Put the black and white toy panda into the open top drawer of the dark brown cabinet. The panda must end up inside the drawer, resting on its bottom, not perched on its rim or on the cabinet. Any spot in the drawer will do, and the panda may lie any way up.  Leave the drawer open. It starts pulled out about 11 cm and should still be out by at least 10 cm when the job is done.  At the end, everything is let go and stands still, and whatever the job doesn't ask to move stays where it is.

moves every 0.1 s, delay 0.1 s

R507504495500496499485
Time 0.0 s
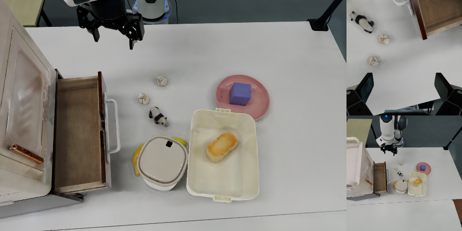C564 R466619360492600503402491516089e477555477

R514507489500492499485
R524515482500487498485
R530522475500483498500
R529522474500484497500
R527526473500483497500
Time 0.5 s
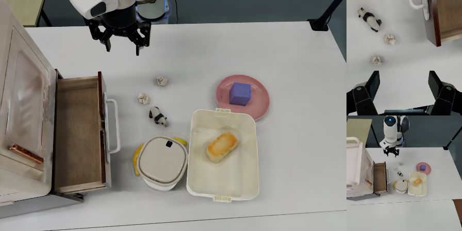C564 R472624357492600504400492504074e478556474

R526528473499481496500
R523526475499483496500
R523529476499482496500
R523531477499481496500
R521529479499483496500
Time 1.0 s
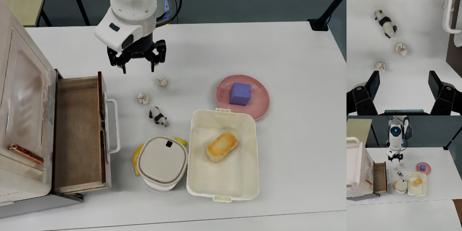C564 R481635350494600503402494482074e479560467

R521532480499483496500
R520535480499482496500
R518533482499483497500
R517536484498482497500
R516537485498482497500
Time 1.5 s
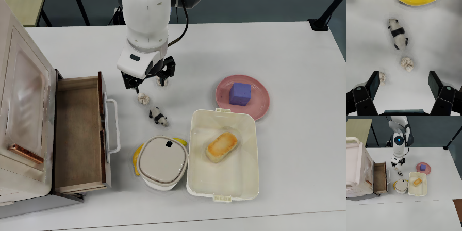C564 R488648344496600502408497461074e480564461

R514535488498483497500
R509524492499488497500
R507520493499490497500
R505517494498491498500
R505516494498491497500
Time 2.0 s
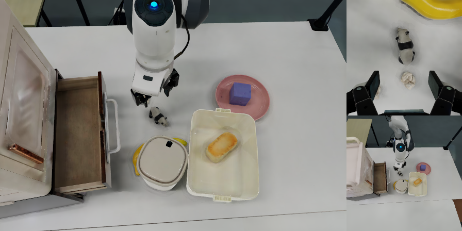C564 R493660341498600502416499446074e481567457

R505515495498492498500
R504513496498493498500
R503511496498494498500
R502510497499495498500
R501510497499495498500
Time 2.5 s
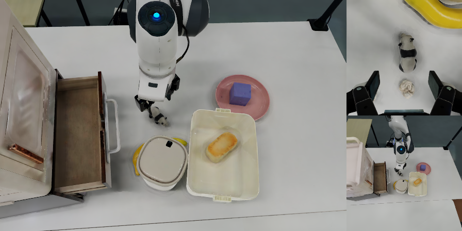C564 R494665340499600501421500439074e481569455

R501510496499495498500
R501508496498496498500
R501505497498497498500
R501502497498498498500
R501500498
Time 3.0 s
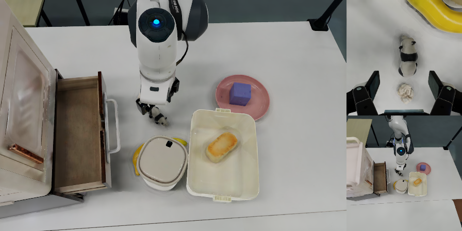C564 R495668339499600501423500436074e480570454

R501499498
hold
hold
hold
hold
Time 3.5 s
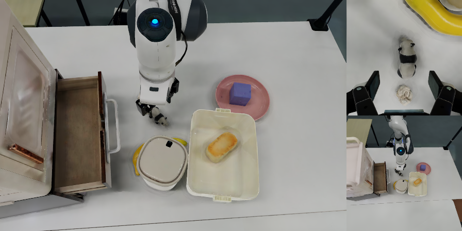C564 R495668339500600500424500435074e480570454

hold
R500499502
R500499502
R500498502
R499498501
R499498501
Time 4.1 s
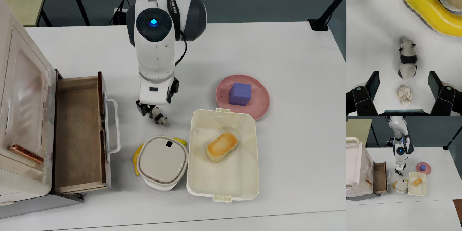C564 R495668339501600500424500435074e480569454

hold
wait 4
R500513497
R500523495
R500531492
R500527491
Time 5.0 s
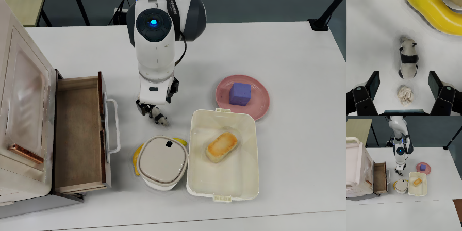C564 R495670339501600500424501435074e480569454

R499525491
R499522492
R499520492
R499518493
R498517493
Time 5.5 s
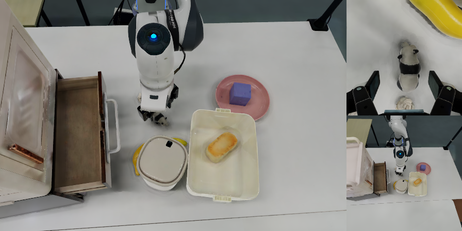C564 R495678339502600500424501435074e480572451

R498516493
R498515493
R498515494
R498514494
R497511494
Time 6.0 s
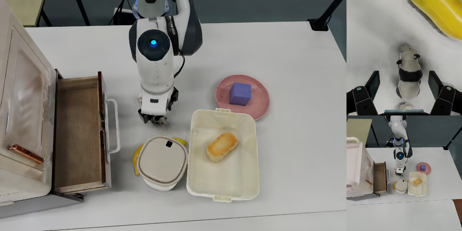C564 R495682338502600500424502435074e480573450

R497508494
R497506494
R497505494
R497505494
R497505494
R498504495
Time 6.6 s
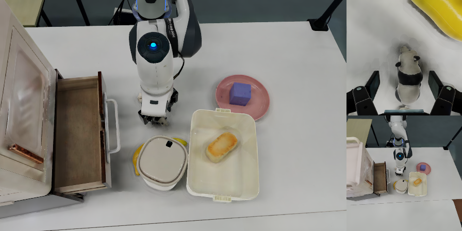C564 R495683338502600500424502435074e479574449

R499502495
R500500496
R501499497
R501499498
R500499500
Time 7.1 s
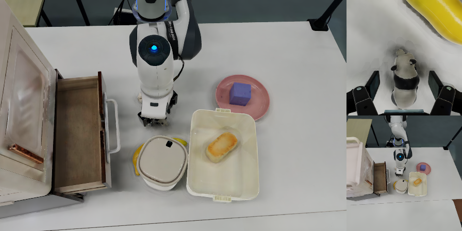C564 R495684337501600499424500435074e480575448

hold
R499500502
R500500502
R500500502
R500500502
R500499502
R500499502
R500499502
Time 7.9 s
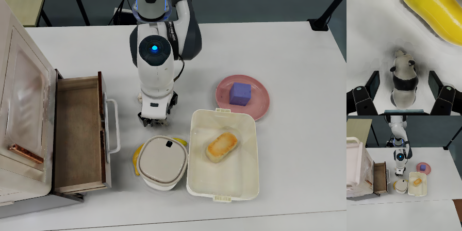C564 R495684336501600499424500435074e480575448

hold
hold
R500499501500500500460
R500499501500500500460
R500499500500500500460
R500499500500500500460
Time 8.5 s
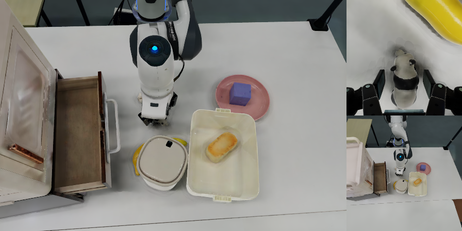C564 R495684337501600500424500435052e480575448

R500499500500500500460
R501499501500500500465
R501499500500500500465
R500499500500500500465
R500499500
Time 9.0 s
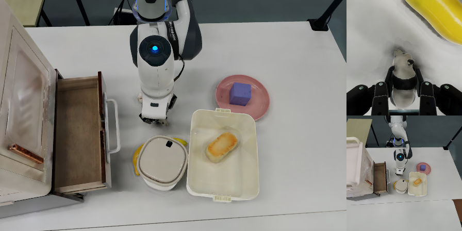C564 R495684337501600500424500435036e480575448

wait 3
R500489501
R500478501
R498456500499495501490
R497439501497491502490
R494428501496487502490
R492425502496485503490
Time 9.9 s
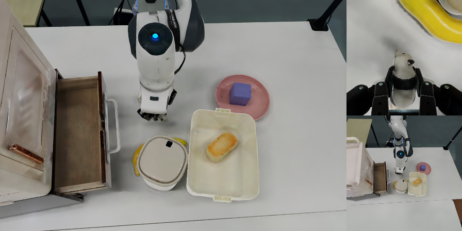C564 R494672336499600498426498433036e480572451

R485427502497484503490
R479431501497483503490
R470437498497483503490
R462442496497483503490
R453451494497482503490
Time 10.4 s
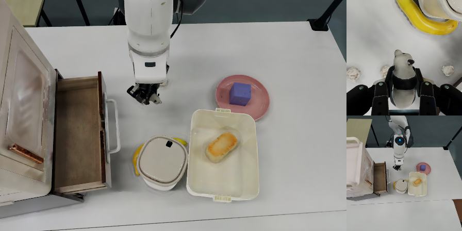C564 R487644336494600493439491422036e479565459

R447457493497482503490
R447470492498484503490
R450480492498485502490
R454488492498486502490
R455495492498487502490
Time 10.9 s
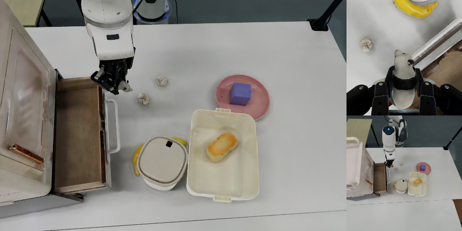C564 R467629333491599488453485413035e474563462

R455499491498487503490
R458501489498487503490
R469502488497490502490
R474507486497492501490
R478511486497494500490
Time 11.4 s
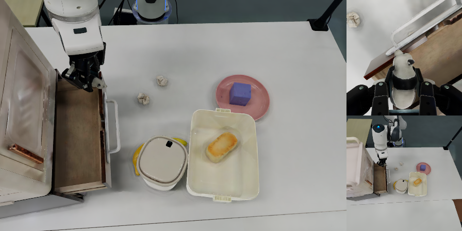C564 R452627334489599487463484408035e471563462

R480512485497495500490
R481512486497495500490
R484511486497496499490
R487509487497496499490
R489508487497496499490
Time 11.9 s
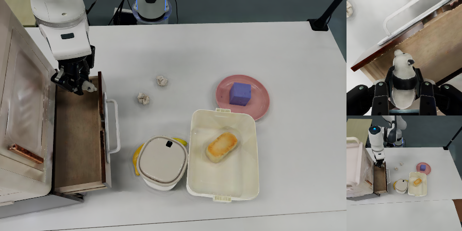C564 R444630333488598487465483408035e469564461

R490507487497496499490
R490507487497496499490
R490507487497496499490
R492506487497496499490
R495505488497497499490
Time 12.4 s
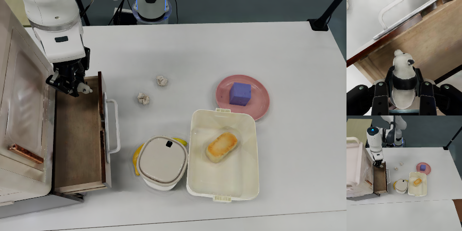C564 R441632332488598487466483407035e468565460

R497504488497497499490
R498503488497497499490
R498503488497497499490
R498504488497497499490
R498504491498497499490
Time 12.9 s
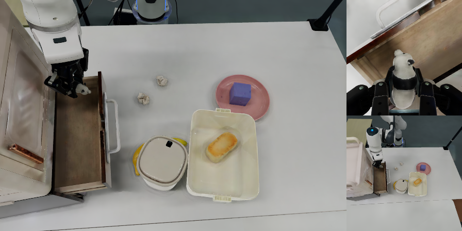C564 R441632331488598486467483407035e468566460

R499503494
R500501497
R502500498
R502499500
R502499501
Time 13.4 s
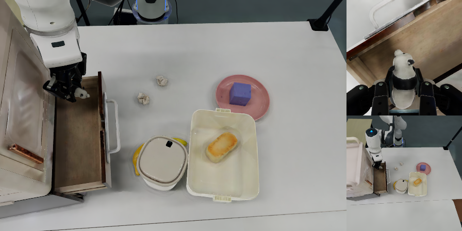C564 R440633329489598484469481407035e467567459

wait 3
R500512501
R500525501
R500524501
R498529502
R497528503
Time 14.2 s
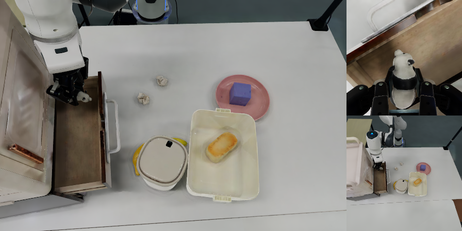C564 R440638328490598484469482407035e467567458

R496527503
R497524504
R498518504
R498515504
R498512504
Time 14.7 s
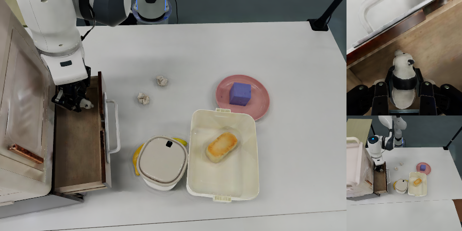C564 R439646328490598484469482407035e466568457

R498512504
R498512503
R498512503
R497512503
R498510503
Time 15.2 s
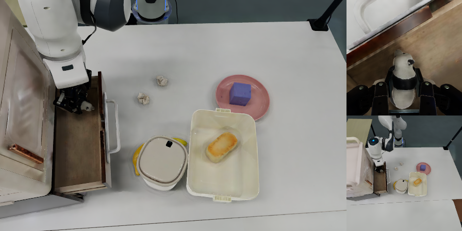C564 R439649328490598484469482407035e466569456

R498507503
R499504503
R499503503
R499503504
R499503504
R499502504
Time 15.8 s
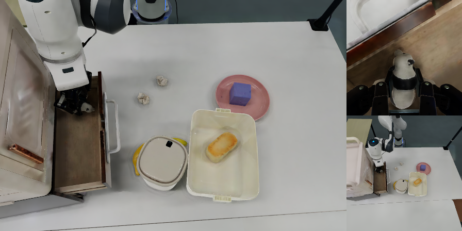C564 R438651328490598484469482407035e466569456

R500501503
R500499503
R500499503
R500499503
R500499503
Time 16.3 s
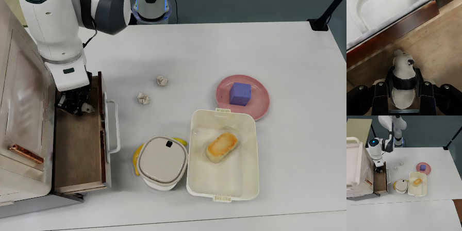C564 R438652328490598484469482407035e466569456

R500499502
hold
hold
R500499499500501500518
R500499499500501500518
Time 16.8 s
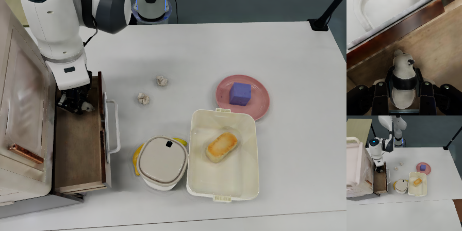C564 R438652329489598484469482407035e466568457

R500499499500501500518
R500499499500500500514
hold
hold
hold
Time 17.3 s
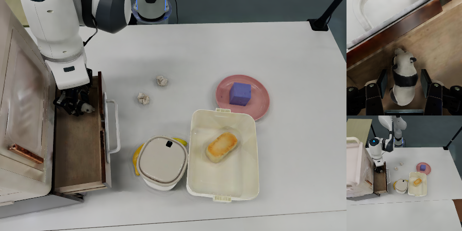C564 R438651329489598484469481407053e466568457

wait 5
R502492501
R503482502
R505465506
R508450511
R511441514
R514438516
R514448514
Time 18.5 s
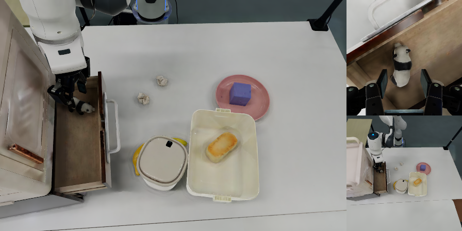C564 R440637330489598483469480407053e467565460

R513459512
R510478508
R506491505
R504500503
R503502502
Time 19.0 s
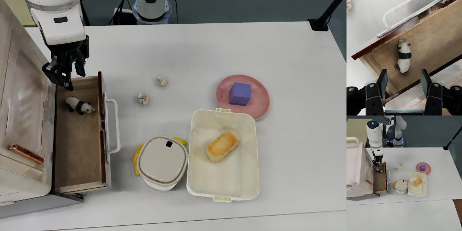C564 R443624333488598483470480407053e469562464

R503502502
R503502501
R503501500
R503501499
R502500498
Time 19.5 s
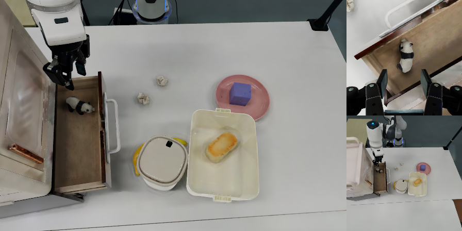C564 R443624334488598484470481407053e469562464

R501501498
R500501498
hold
hold
hold
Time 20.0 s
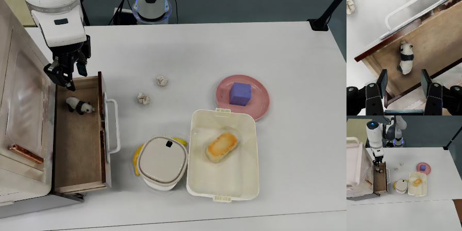C564 R444625334489598484469482407053e469563464

hold
hold
hold
hold
hold
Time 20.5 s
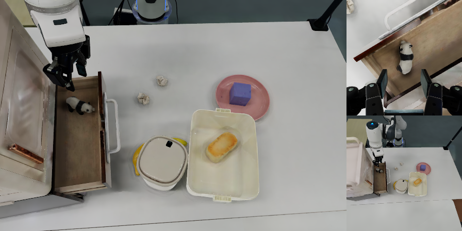C564 R443625334489598484469482407053e469563463

hold
hold
hold
hold
hold
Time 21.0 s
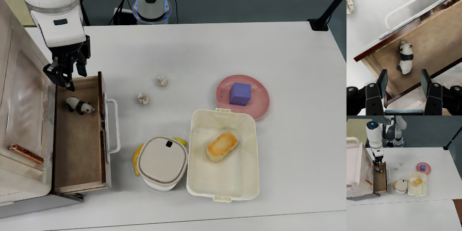C564 R444625334489598484469482407053e469563463

hold
hold
hold
hold
hold
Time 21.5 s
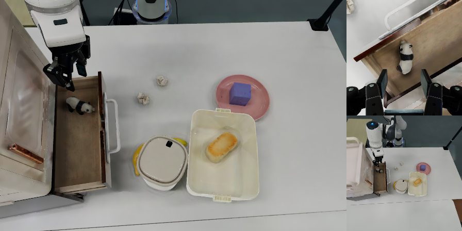C564 R443625334489598484469482407053e469563463

done
